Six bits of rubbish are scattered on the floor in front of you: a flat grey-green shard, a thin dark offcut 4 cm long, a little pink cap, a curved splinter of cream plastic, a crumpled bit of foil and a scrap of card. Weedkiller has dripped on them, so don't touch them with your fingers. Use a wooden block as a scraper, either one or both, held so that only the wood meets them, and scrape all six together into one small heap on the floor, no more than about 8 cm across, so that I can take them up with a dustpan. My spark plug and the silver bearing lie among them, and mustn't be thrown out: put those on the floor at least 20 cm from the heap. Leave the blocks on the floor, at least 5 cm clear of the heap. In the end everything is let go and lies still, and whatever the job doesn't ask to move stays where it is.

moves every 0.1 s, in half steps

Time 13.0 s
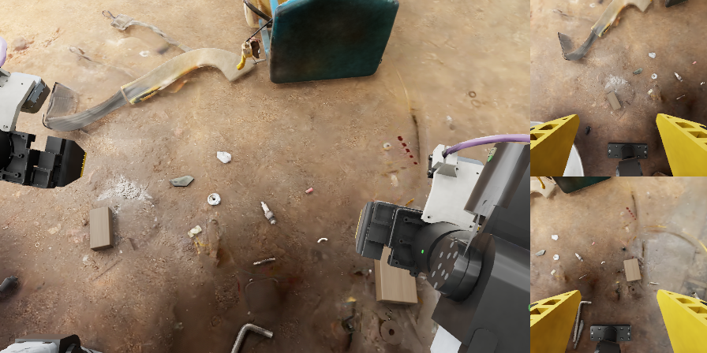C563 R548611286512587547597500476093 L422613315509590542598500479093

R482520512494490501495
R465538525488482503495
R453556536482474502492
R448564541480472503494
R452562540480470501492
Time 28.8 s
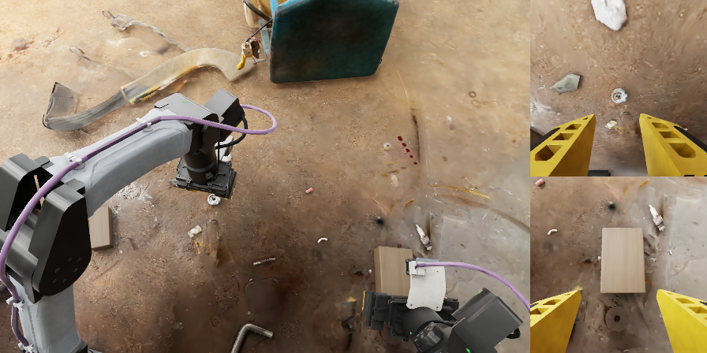C563 R562673276502584554600502493092 L471674328499600498597501477051

R504468517516502496500
R503478514510502498500
R502490508
R501496504
hold
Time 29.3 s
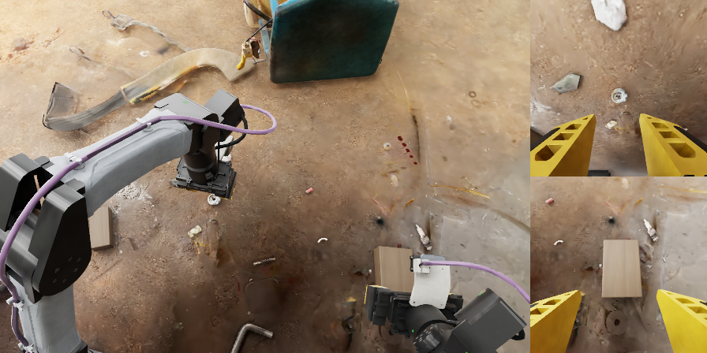C563 R563670278504581559600502491092 L471674328499600498597501477051

hold
hold
R505518503 L500516502
R507536504 L500530502
R507544504 L501536504
R500554500 L505538511
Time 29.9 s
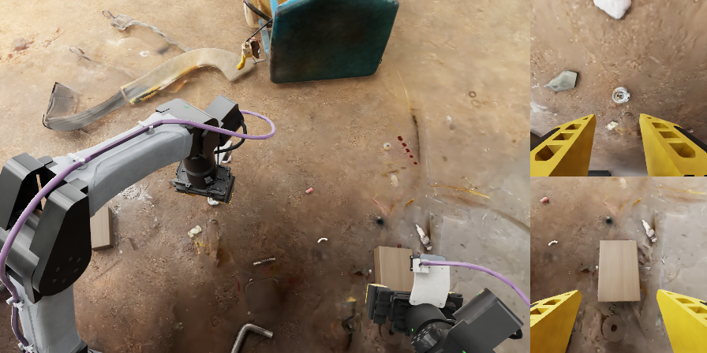C563 R564673279505580560600500491092 L470677327498600497597501477051

R500546500 L508538515
R500538500 L508540515
R500534500 L505542513
R499536496 L505540511
R497538495 L505542511
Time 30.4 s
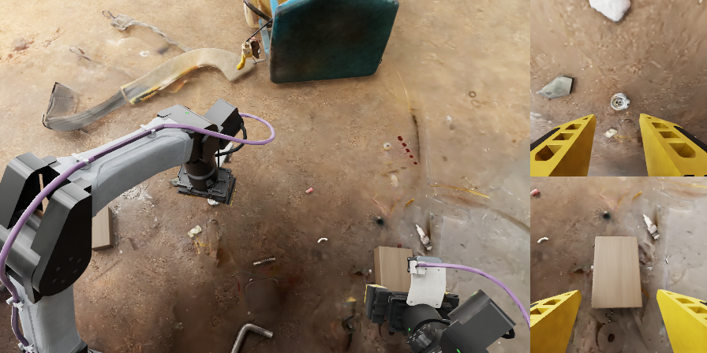C563 R565677279505580560600500491092 L471680327499600499597501477051

R495538495 L502544510
R495536495 L502544508
R495530495 L501542506
R494526493 L501540506
R494522493 L501536506
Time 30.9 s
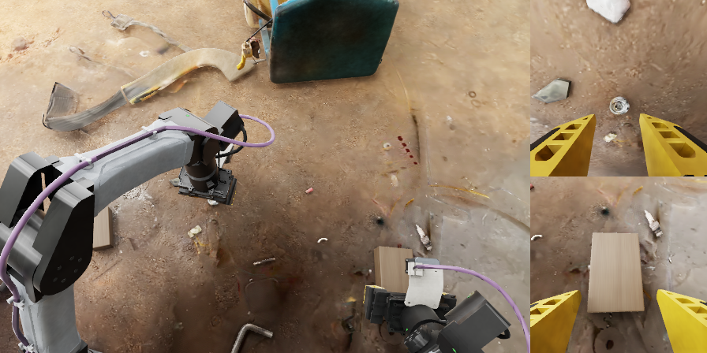C563 R565679280506579561600499491092 L471681328500600500597500477051

R494522493495500505500 L501534506
R492522492495500505500 L499534504
R490522492495500505500 L499534504
R492518494495500505500 L499528504
R495512495 L499516502
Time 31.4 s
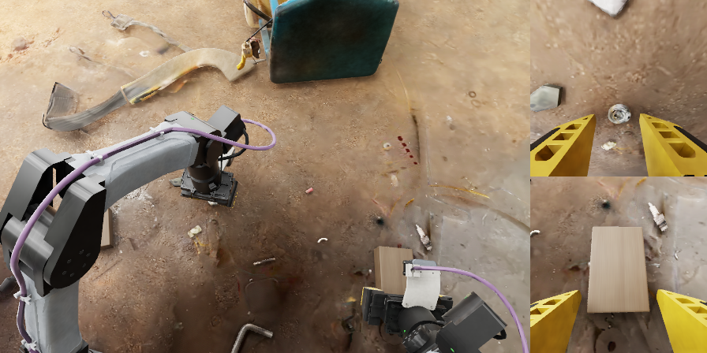C563 R564681279504580559600501491092 L471685328499600498597501477051

R500506498 L499504504
hold
hold
hold
R500500500500500500460 L500500500498500500460
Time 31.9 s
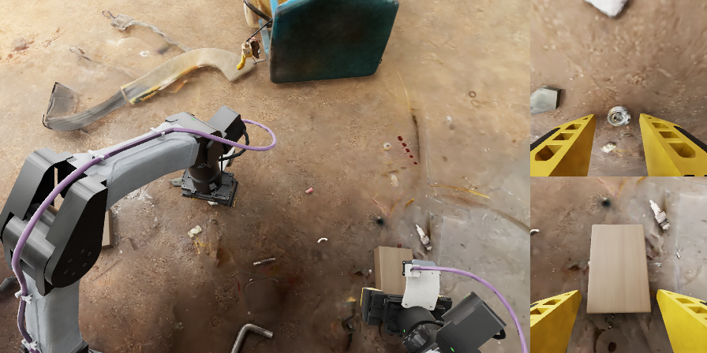C563 R564682279504581559600502491083 L471685328499600498597501477042

R500500500500500500460 L500500500498500500460
R500500500500500500460 L500500500500500500468
R500500500500500500460 L500498500500500500474
R500500500500500500460 L500498500500500500474
R500500500500500500460 L500498500500500500474
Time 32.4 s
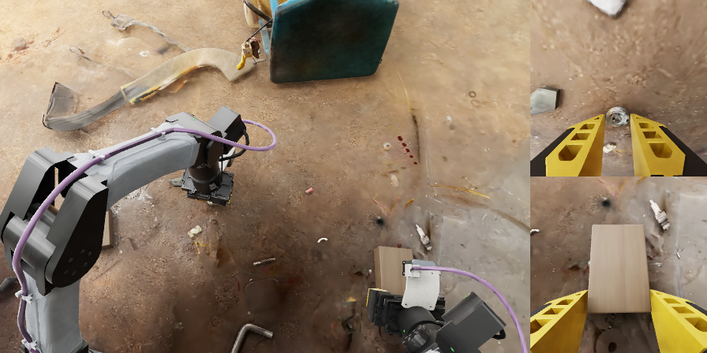C563 R564682279504581559600502491069 L471686328499600498597501477027

R500472500 L498470500
R502444500 L494442499
R496420509502502500490 L474428502
R495400522503504497490 L454420505
R487418548507510494490 L428432507
R475446566507514496490 L412440511
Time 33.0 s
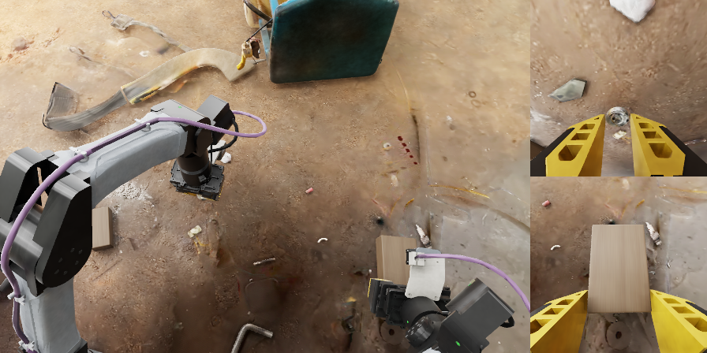C563 R561672283503580559600503491069 L465680330498600497598501478027

R469470575507520496490 L407454506
R481474581511526493490 L407470498
R490474587514530490490 L409476497
R495478590514532490490 L412474503503506497490
R496478594516532490490 L413472507505506497490
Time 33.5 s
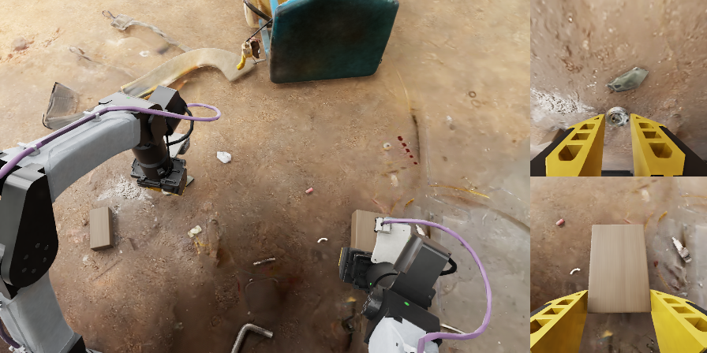C563 R550674296506581558599504484069 L446678331498600494598501480027

R499470599518532488490 L414470511507506496490
R504458608523534486490 L416472508508506498490
R505450616527534483490 L416472508508506498490
R504448616527534485490 L416474508510506498490
R501452615527532485490 L414474511510508498490
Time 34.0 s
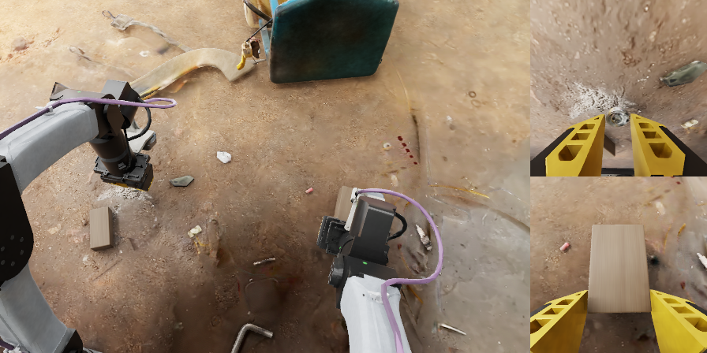C563 R543676311515580558596501473069 L429678333499600493598500480027

R499452614527532485490 L420486509510508498490
R496452612527532485490 L429500511510508498490
R494452611525532486490 L452518507510508500490
R492452611526532488490 L473534507508506500490
R491452609526532488490 L489534507508506500490
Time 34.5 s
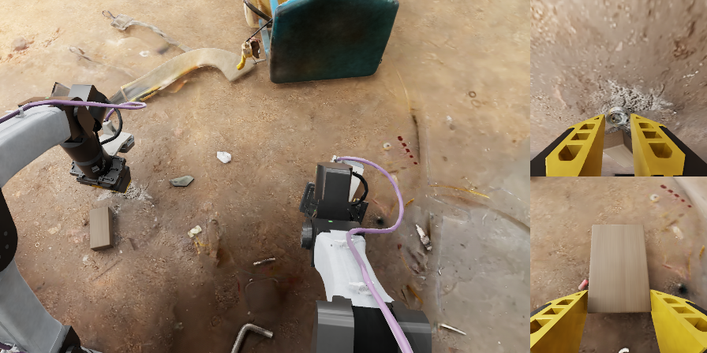C563 R537677326524577559593499464069 L418681333499600494598500479027

R491454605525532486490 L494532510508504500490
R490458601523532486490 L494522508
R489460597521532487490 L495514505
R501462565518526489490 L495506503502500500522
R513466536512522491490 L494504501502500500522
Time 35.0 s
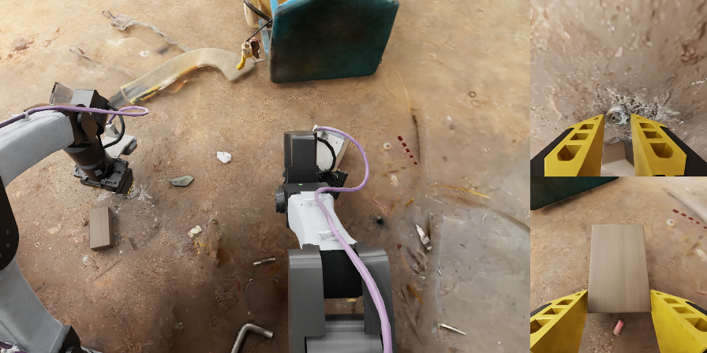C563 R530675344533571562588499453069 L418684334499600497597500477037

R522468513508518490490 L494504499500500500520
R522468513508514490490 L494502501
R520468516508512492490 L496502499
R518468516508510492490 L498502499
R514472515508508492490
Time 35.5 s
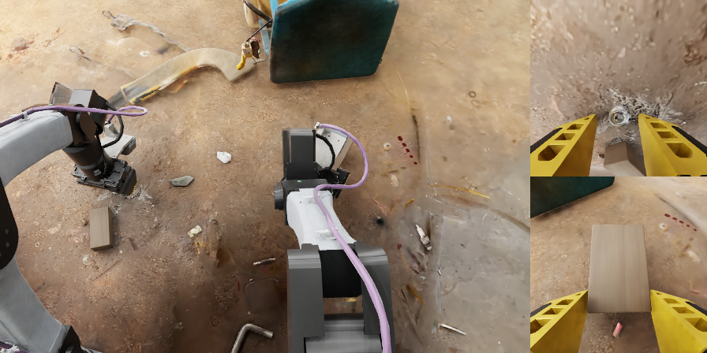C563 R532673345538569562586498449069 L417685334499600498597500477048

R511482510505506495490
R507492502
R502496501 L500474498
L500446498
L499418496502502500500
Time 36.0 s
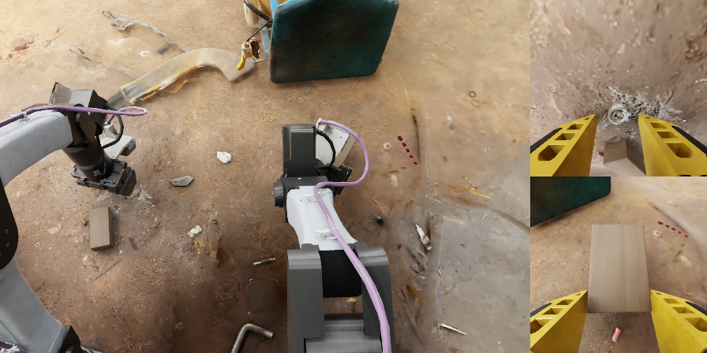C563 R533671346541567562585497447069 L417684334499600496597500476048

L499392496506504499500
L496380483514510497500
L493374471519518495500
L494378458523524492500
L496390448520528491500
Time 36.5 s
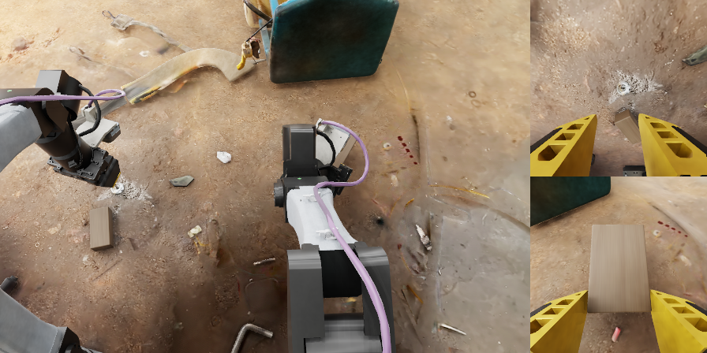C563 R533671345541567562585497447069 L414666332500600507595502469048

L499404438518532488500
L501410438518534488500
L504410439519534485500
L506408441519536485500
L508408440520536483500
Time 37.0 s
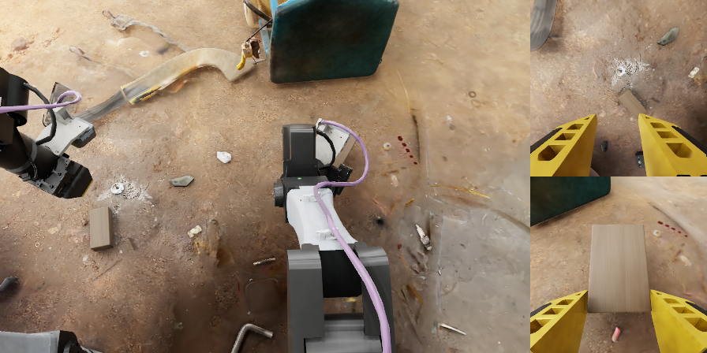C563 R533671345541567562585497447069 L411652323506598517590503455048

L510410440518538481500
L516430455515530484500
L519430460515528484500
L519428469517526486500
L515422470519524485500
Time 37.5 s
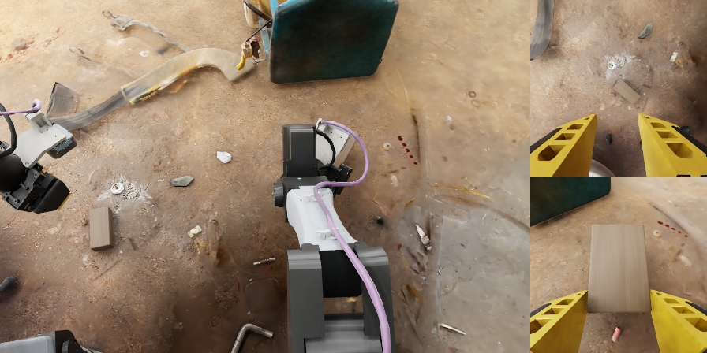C563 R533671346541567562585497447069 L409642315516596521581499442048

L517430475518520488500
L519436477518518488500
L519442477516516488500
L517442477516514490500
L518442481516512490500
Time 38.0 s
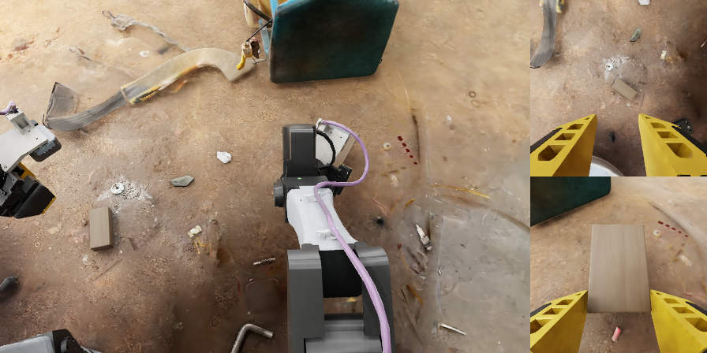C563 R533671346541567562585497447069 L409637312522595523577498436048

L519444483514512490500
L519446483514512490500
L518448481514512490500
L519452483512510491500
L519456485513508493500
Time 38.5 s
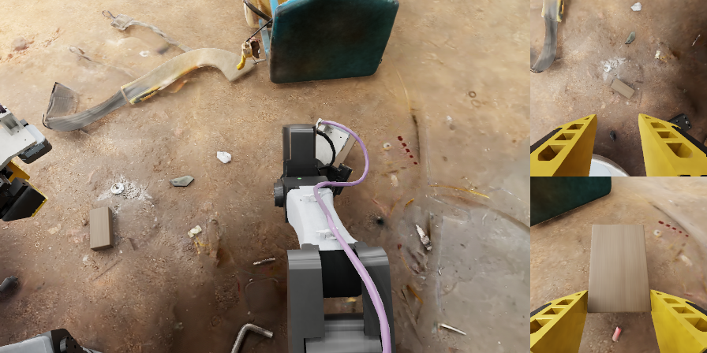C563 R533671346541567562585498447069 L408633310525594524573498432048

L520458489513506493500
L518462491511504493500
L518462491511502495500
L517464494511502495500
L517464494511502495500
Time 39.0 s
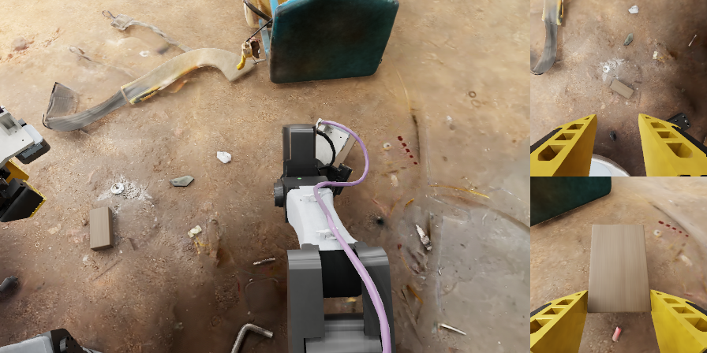C563 R533671346541567562585498447069 L409631309527593525572498431048

L515468494509502496500
L511480495505502497500
L508494498
L504502499
hold
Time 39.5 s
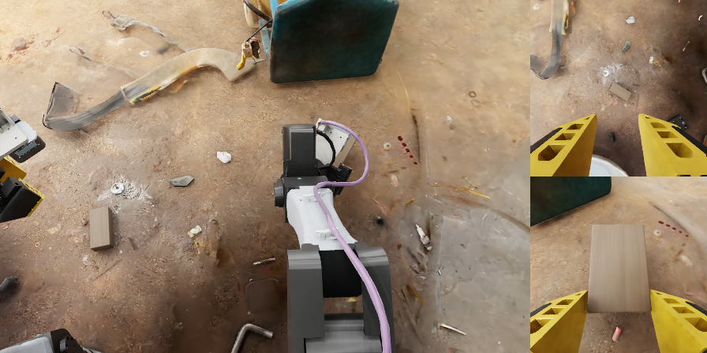C563 R533671346541567562585498447069 L411628309528592528572499430048

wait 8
R499520496501500498490
R496538491505502495490
R495548487505502495490
R493556481502502493490
R496548483503502495490
R499534488505504495490
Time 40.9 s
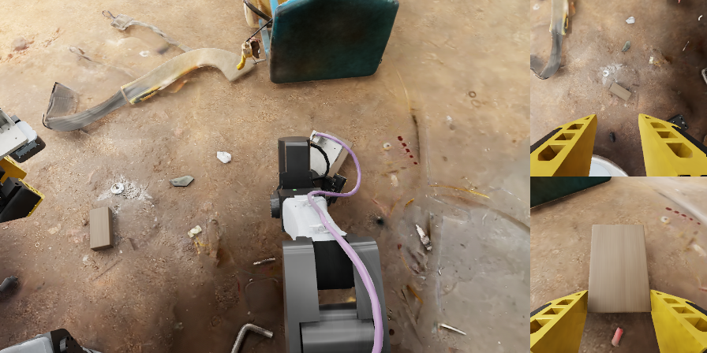C563 R531679344540567562585497448069 L411628308529592528572499430048

R498524484505504495490
R492524477505504497490
R487524464
R480526453
R474528443
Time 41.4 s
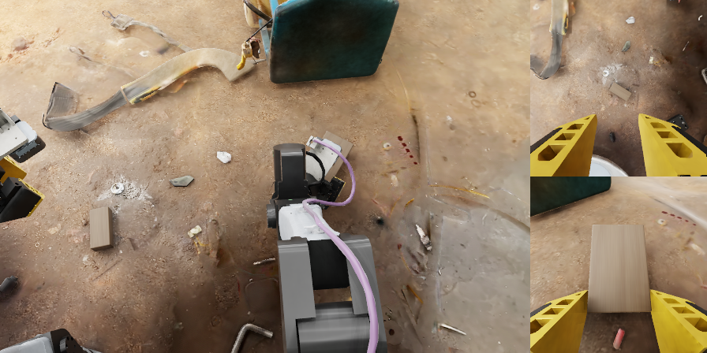C563 R530679343543561566584499446069 L411628308529592528572499430048

R469530431490500502490
R466530426488498503490
R469532425486500503490
R473532424486500501490
R475532424486500501490
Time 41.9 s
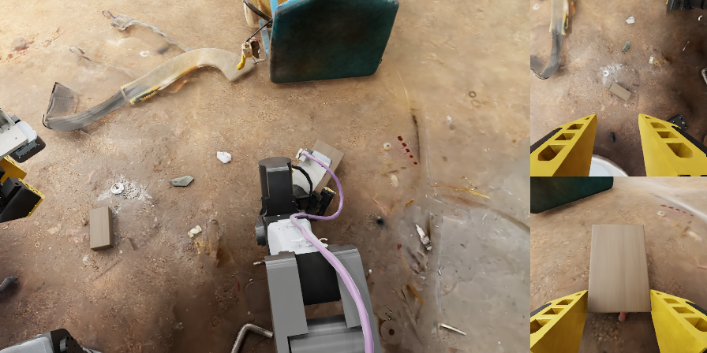C563 R525680337543560568584501446069 L411628308529592528572499430048

R475532422486500501490
R476532419484500502490
R478532419484500500490
R478532419484500500490
R480532418484502500490
